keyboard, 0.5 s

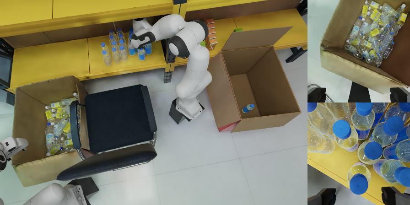R -104 1153 904, -3 100 4, 75 0 67, 57. L -781 1045 69, 0 100 -2, 78 1 62, 78. Camera 1734, 0 94 34, 100 0 0

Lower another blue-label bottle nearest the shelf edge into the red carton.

R> f2 z2
